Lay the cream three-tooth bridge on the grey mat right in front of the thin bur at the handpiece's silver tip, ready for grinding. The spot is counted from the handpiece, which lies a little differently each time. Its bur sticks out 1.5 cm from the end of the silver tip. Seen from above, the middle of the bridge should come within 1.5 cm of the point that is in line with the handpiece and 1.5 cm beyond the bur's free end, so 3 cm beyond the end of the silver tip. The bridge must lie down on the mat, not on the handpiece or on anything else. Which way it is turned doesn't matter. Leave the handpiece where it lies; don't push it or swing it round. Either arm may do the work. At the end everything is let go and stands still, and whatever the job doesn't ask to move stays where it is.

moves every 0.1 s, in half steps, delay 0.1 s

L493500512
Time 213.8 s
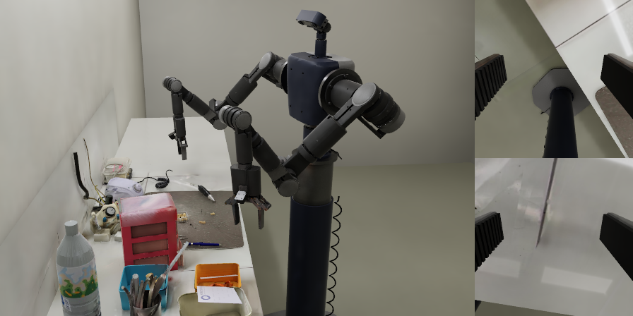C520 R437695788506600501468501595074e479660828 L512679589507600499411507546075e543656625

L486500519
L468500546
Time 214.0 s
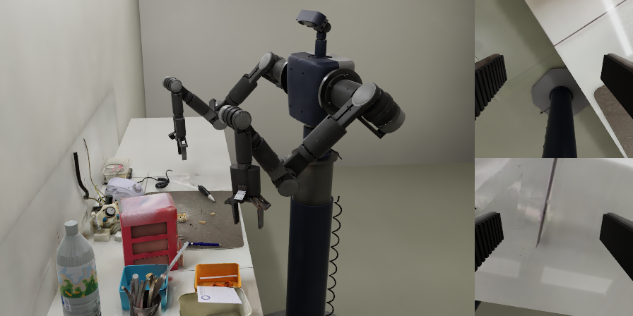C520 R437695788505600501468501595074e479660828 L511679590507600499411507546075e542656626

L456502570500500503500
L446502587
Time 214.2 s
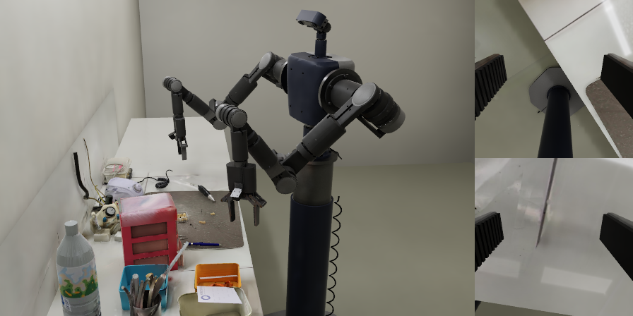C520 R437695788505600501468501595074e479660828 L507679596506600499411506545075e541655630

L444504593
L443504594500502503500e500504507
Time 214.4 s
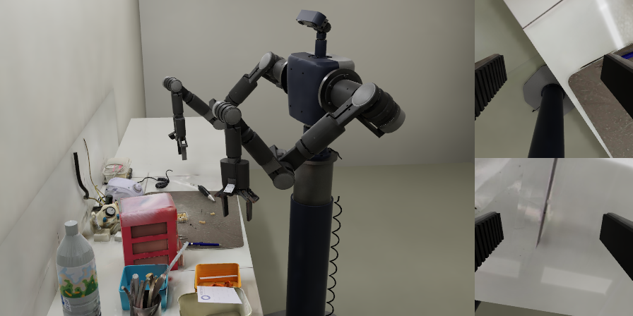C520 R437695788505600501468501595074e479660828 L501679606505600500411505545075e540655636

L443504587
L445506584499502502500
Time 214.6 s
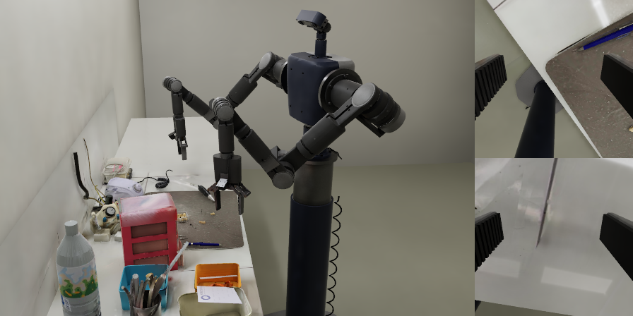C520 R437695787505600501468501595074e479660828 L495680617504600500411504545075e540655638

L444508586
L443510584499502502500
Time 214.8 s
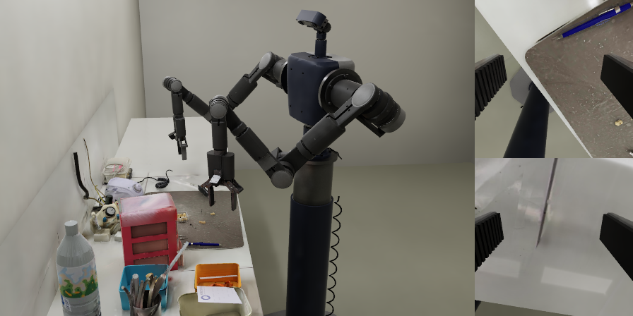C520 R437695787505600501468501595074e479660828 L489681626503600500410503544075e539654638

L443510584499502504500
L445510581
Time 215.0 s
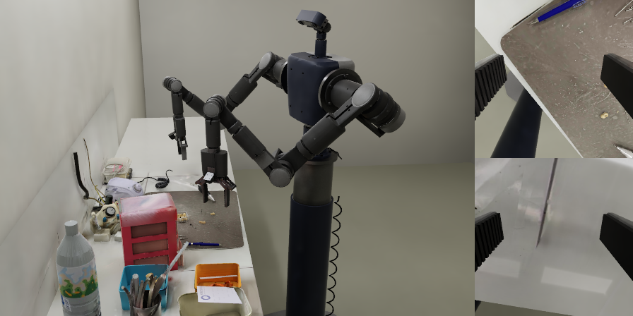C520 R437695787505600501468501595074e479660828 L483682636502600501411502545075e538653638

L447512578e476470485
L455512561
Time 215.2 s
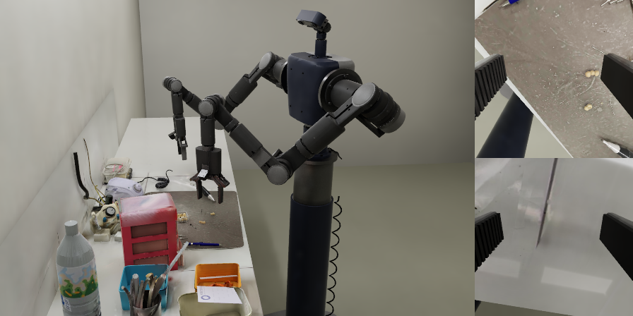C520 R437695787505600501468501595074e479660828 L477684647501600501411501545075e536651637

L462510544498502503500
L475506531
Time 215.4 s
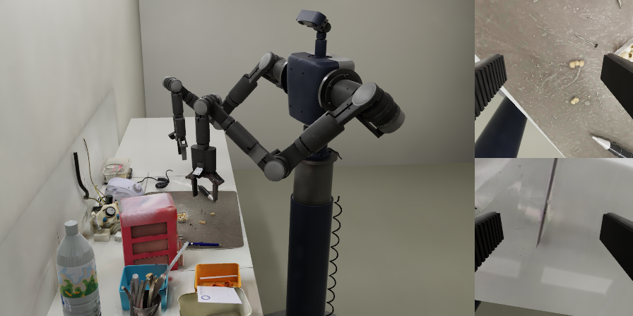C520 R437695787505600501468501595074e479660828 L472685653501600501411501546075e534648637

L485504514e489484477
L490502503e492488477
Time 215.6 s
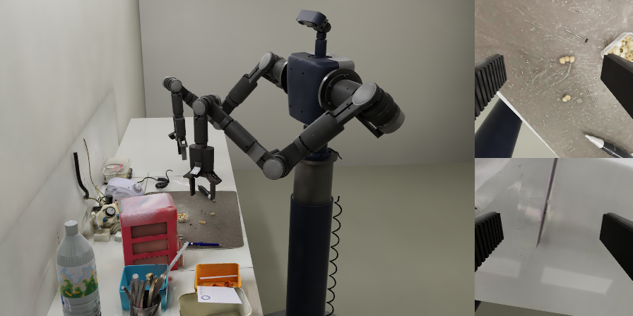C520 R437695787505600501468501595074e479660828 L470686658500600501411500546075e533647637

L494500488
L496498492
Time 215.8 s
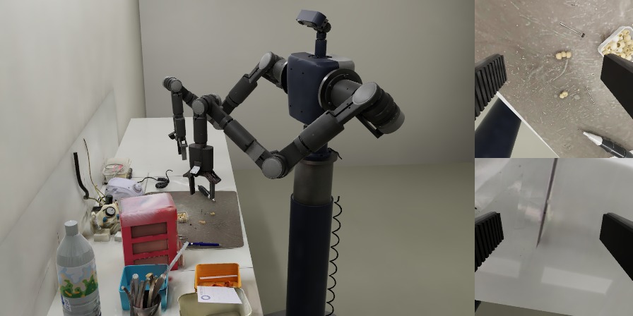C520 R437695787505600501468501595074e479660828 L470686659500600501412500547075e533646635

L498498493
L496498495
L496500495
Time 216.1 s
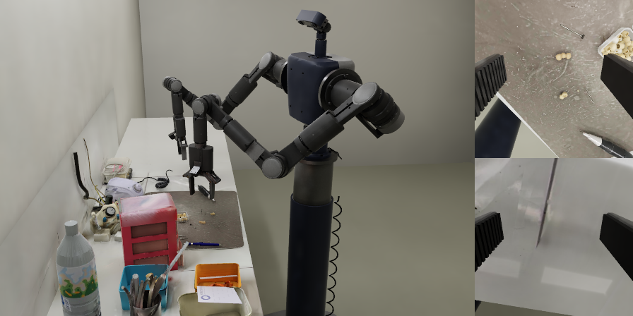C520 R437695787505600501468501595074e479660828 L470686658500600501411500546075e533645635

hold
hold
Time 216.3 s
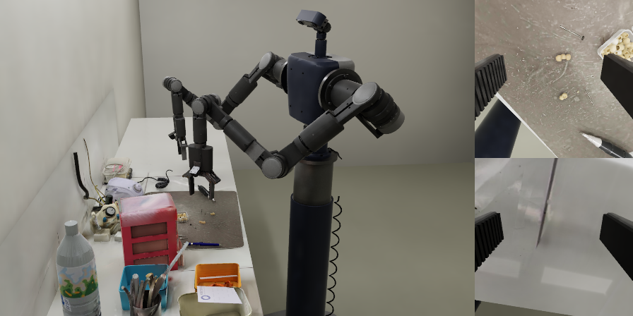C520 R437695787505600501468501595074e479660828 L470686658500600501411500546075e533645635

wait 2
L500504503500508500500
L501508506500516500500
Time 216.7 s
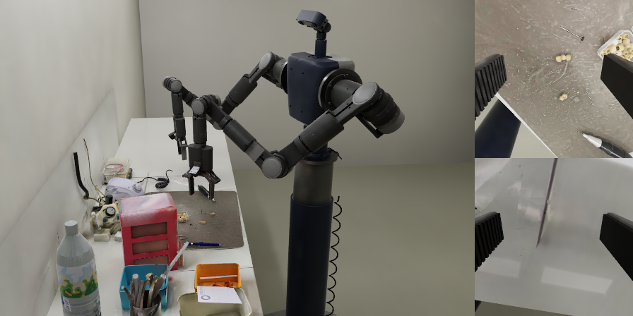C520 R437695787505600501468501595074e479660828 L469686658500600501412500547075e533645634

L498516509499534502487e497494460
L498524513498552503487e496490445
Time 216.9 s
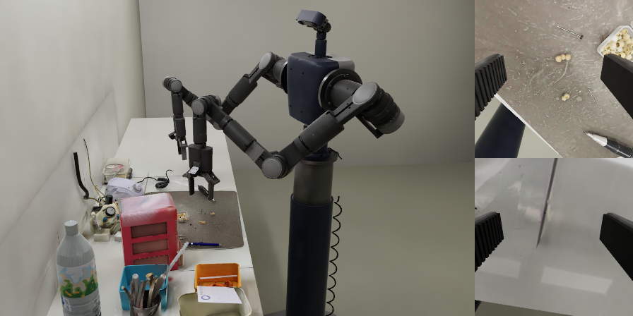C520 R437695787505600501468501595074e479660828 L469687659500600501417499555073e532645633

L498528503495560504479
L498532509498564503490
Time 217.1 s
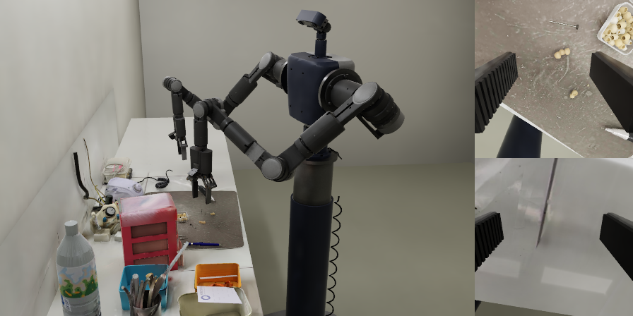C520 R437695787505600501468501595074e479660828 L469690661499600501431499573058e532644627

L499532512498564503482
L500534510498564503489e501492461
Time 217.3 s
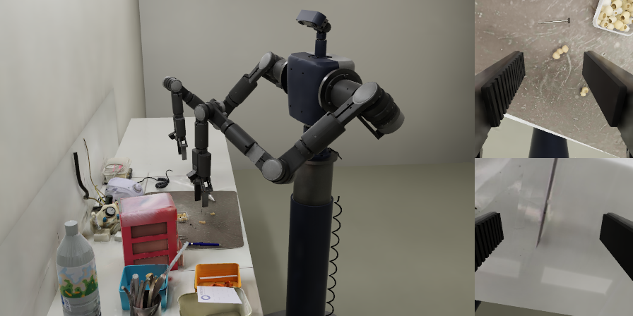C520 R437695787505600501468501595074e479660828 L469693662497600501452498588047e533644624

L500536507498564503482e501492461
L498534499496564505490
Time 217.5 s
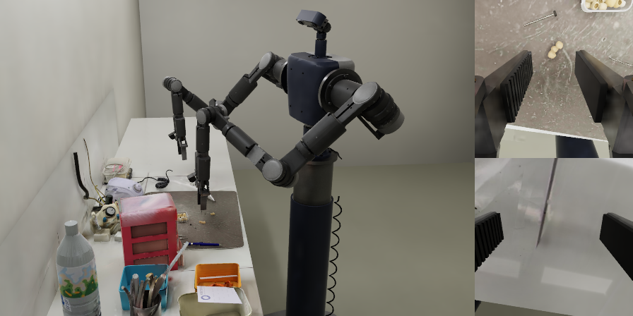C520 R437695787505600501468501595074e479660828 L469698664496600501483498598034e533644620

L500534500498562503494
L501536498498560503500
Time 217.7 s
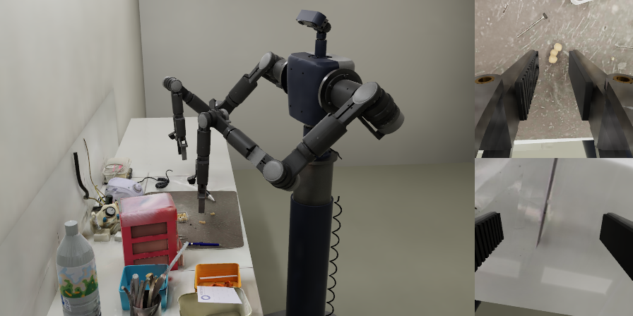C520 R437695787505600501468501595074e479660828 L469701665495600502502498600026e533644617

L501530498499544502500e511518498
L502524497497530500500e511522508
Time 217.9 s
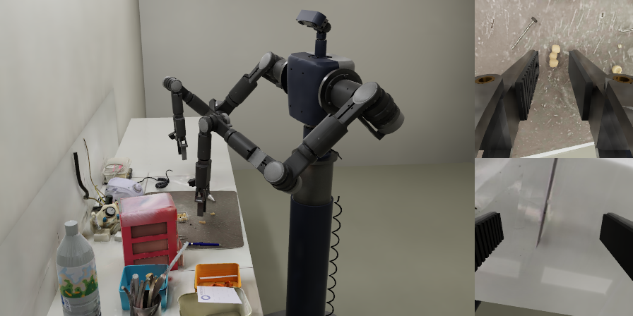C520 R437695787505600501468501595074e479660828 L468704664494600502523499597026e534644615

L504516505500514500500
L502512501
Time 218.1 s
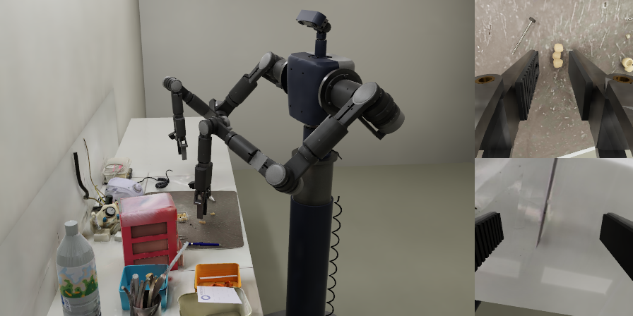C520 R437695787505600501468501595074e479660828 L469706664494600502532500595026e535646616

L500506500
hold
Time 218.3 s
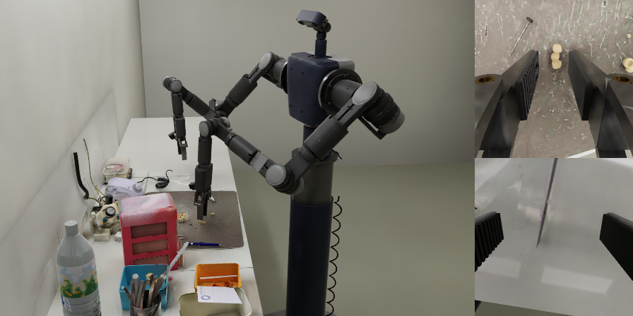C520 R437695787505600501468501595074e479660828 L469707665494600503533500595026e535647616

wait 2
L500504503
L499510504
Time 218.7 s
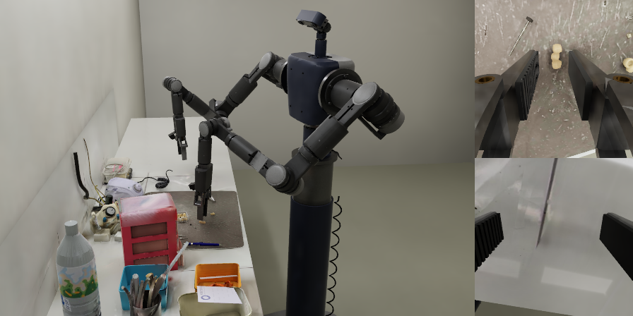C520 R437695787505600501468501595074e479660828 L469707665494600503533500595026e536647616

L500514503
L502516501500502500500
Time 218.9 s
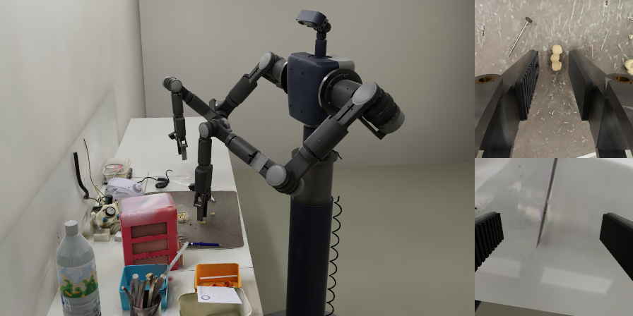C520 R437695787505600501468501595074e479660828 L469708665494600502532500595026e536647616

L502518501e511520516
L502516501e511522518
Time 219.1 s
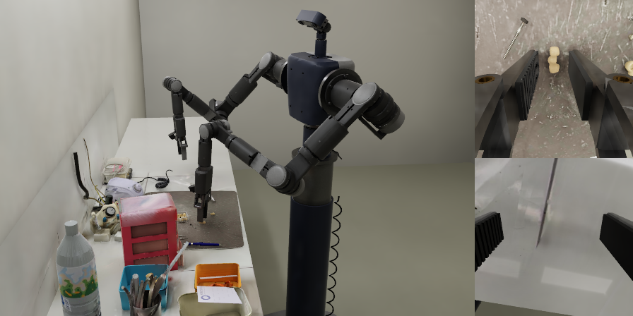C520 R437695787505600501468501595074e479660828 L469710665494600502533500594026e536648617

L504512508
L502508501
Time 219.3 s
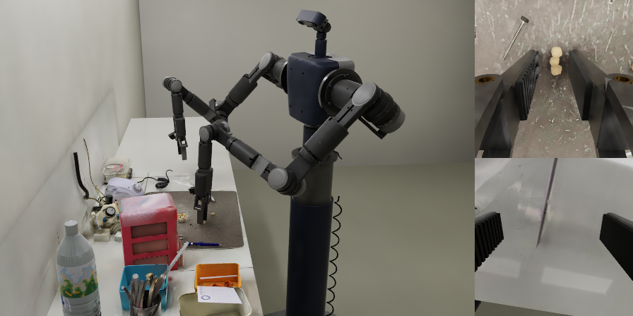C520 R437695787505600501468501595074e479660828 L469712665494600502533500594026e537650618

L500504500500500500495
L500502500500500500495
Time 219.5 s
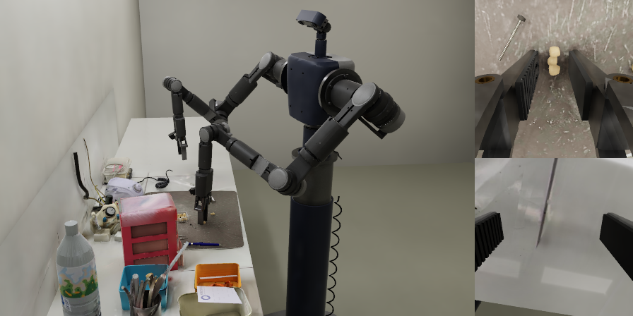C520 R437695787505600501468501595074e479660828 L469712665494600502533500594025e538650619

L500502500500500500492
L500500500500500500492
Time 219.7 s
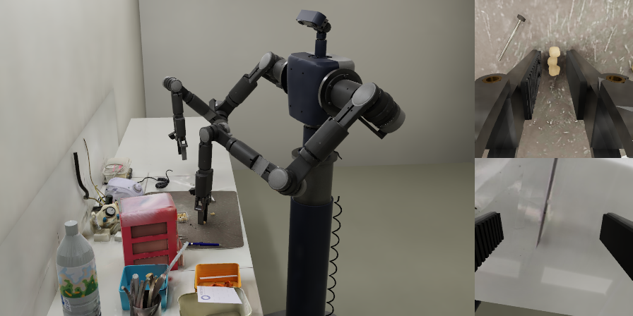C520 R437695787505600501468501595074e479660828 L469712665494600502533500594020e538651619

L500500500500500500492
L500500500500500500493
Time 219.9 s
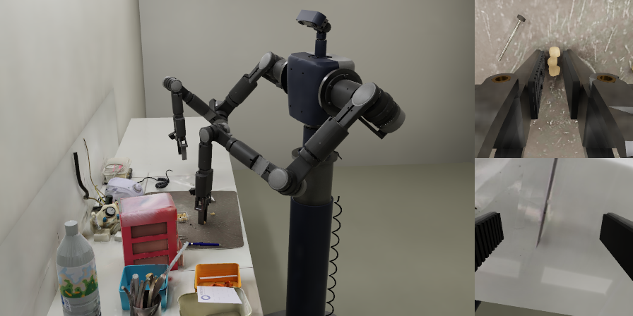C520 R437695787505600501468501595074e479660828 L469713665494600502533500594014e538651619

L500500500500500500495
L500500500500500500495
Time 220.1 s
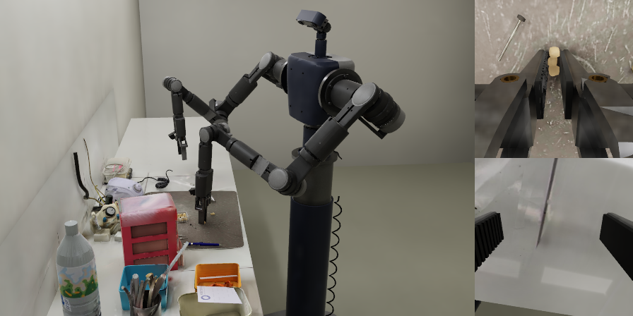C520 R437695787505600501468501595074e479660828 L469713665494600502533500594010e538651619

L500500500500500500495
L500500500500500500495
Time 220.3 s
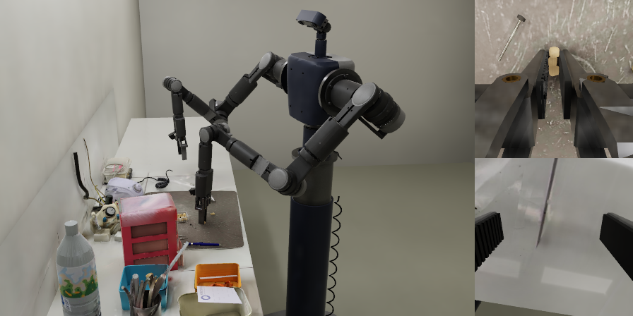C520 R437695787505600501468501595074e479660828 L469713665494600502533500594009e538651619

L500500500500500500495
L500500500500500500506
hold
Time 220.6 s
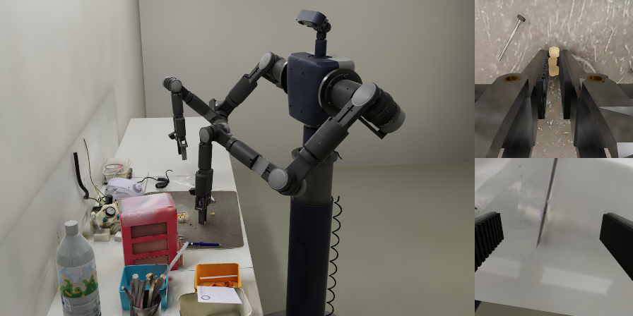C520 R437695787505600501468501595074e479660828 L469713665494600502533500594009e538651619

hold
hold
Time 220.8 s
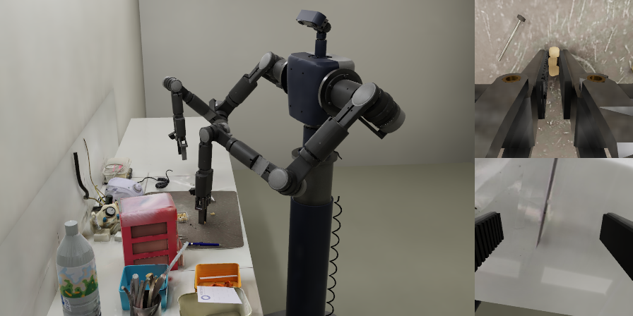C520 R437695787505600501468501595074e479660828 L469713665494600502533500594009e538651619

L500488500
L502476501
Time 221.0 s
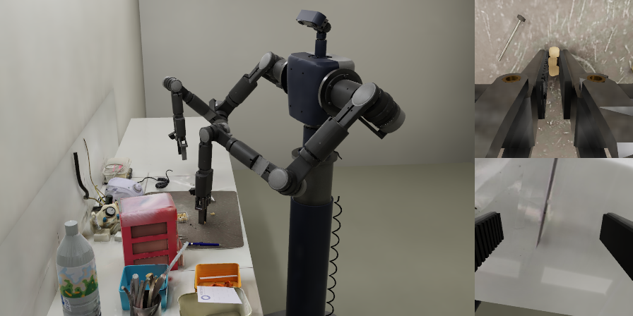C520 R437695787505600501468501595074e479660828 L469712665494600502533500594009e538650619

L505454516502510501500
L509438534502520501500
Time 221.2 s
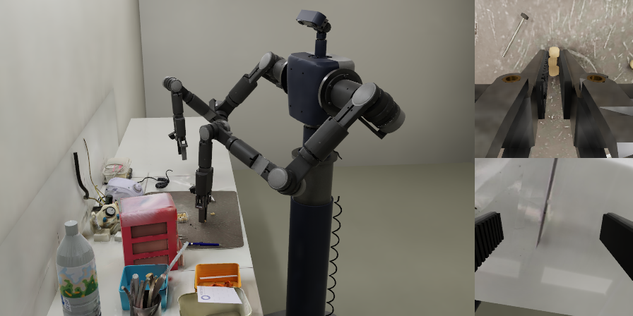C520 R437695787505600501468501595074e479660828 L470709665494600502535500594009e537649619

L515450561500524503500
L522468581500526503500
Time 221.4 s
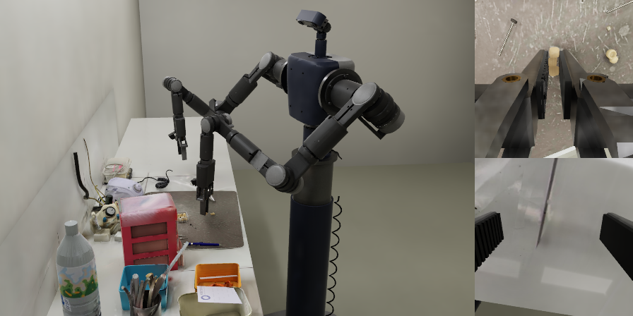C520 R437695787505600501468501595074e479660828 L471703670494600503542500591009e535647620

L531484590502528501500e498508553
L531494593503528502500e503514557
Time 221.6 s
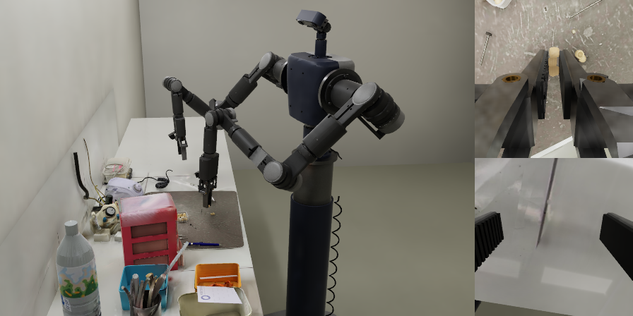C520 R437695787505600501468501595074e479660828 L474700678494600504551500586009e534647625

L534504595503526502500
L533508589502526501500
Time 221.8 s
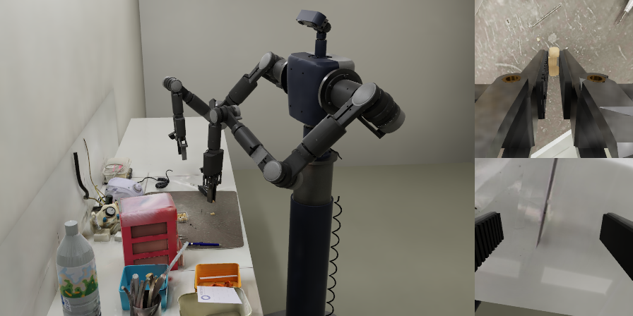C520 R437695787505600501468501595074e479660828 L477700688493600506560499580009e534648630

L524522565502520501500
L515534541502514501500
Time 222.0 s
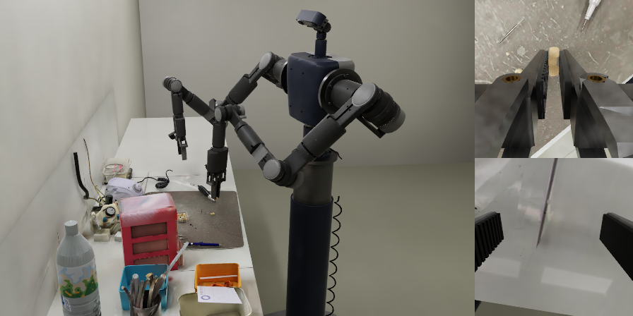C520 R437695787505600501468501595074e479660828 L480701697493599507567499574009e534649634

L510532517500508500500e516522519
L503522502e514520518
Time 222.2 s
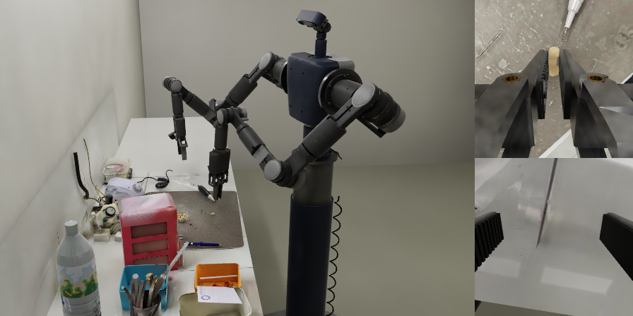C520 R437695787505600501468501595074e479660828 L481706700493599507571500571009e536651637

L504512505
L502504501
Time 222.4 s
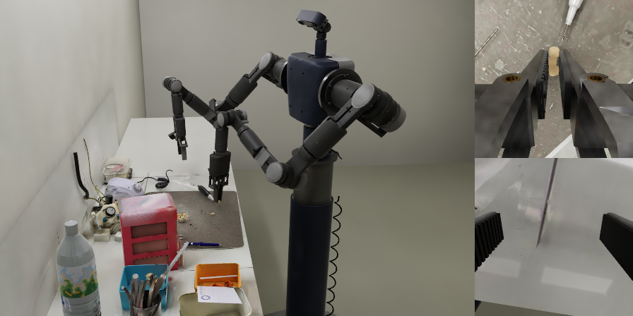C520 R437695787505600501468501595074e479660828 L482707700493599508571500571009e537652637

hold
hold
